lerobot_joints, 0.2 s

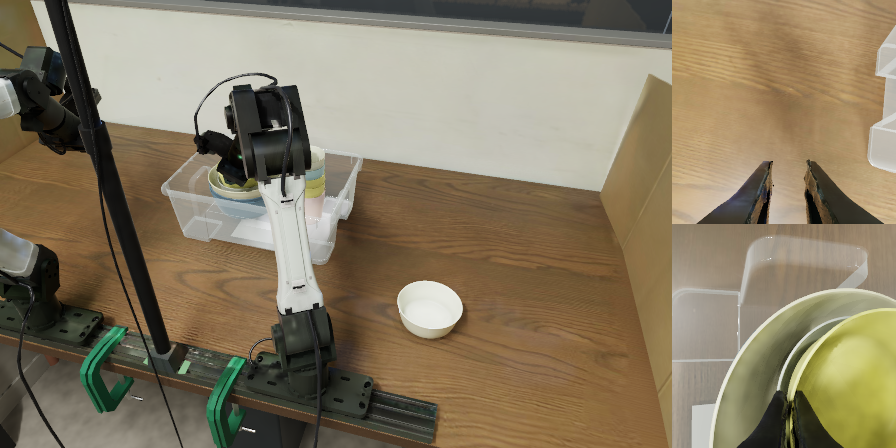R joints 33 120 95 -37 -17 -56, 407 66 116, 22 49 -84, 97 -3 23, 5. L joints 9 61 56 -45 1 0, 292 302 225, 62 11 -77, 17 -99 0, 20. Camera -438 -412 728, 76 21 -62, 27 -96 1
{"right_j1.pos": 32.8, "right_j2.pos": 119.8, "right_j3.pos": 95.2, "right_j4.pos": -36.7, "right_j5.pos": -17.0, "right_j6.pos": -56.0, "right_grip.pos": 5, "left_j1.pos": 9.0, "left_j2.pos": 61.1, "left_j3.pos": 56.5, "left_j4.pos": -45.4, "left_j5.pos": 0.9, "left_j6.pos": 0.2, "left_grip.pos": 22}

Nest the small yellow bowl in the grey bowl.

{"right_j1.pos": 32.8, "right_j2.pos": 120.1, "right_j3.pos": 93.8, "right_j4.pos": -35.9, "right_j5.pos": -16.9, "right_j6.pos": -56.0, "right_grip.pos": 0, "left_j1.pos": 9.0, "left_j2.pos": 61.1, "left_j3.pos": 56.5, "left_j4.pos": -45.4, "left_j5.pos": 0.9, "left_j6.pos": 0.2, "left_grip.pos": 22}
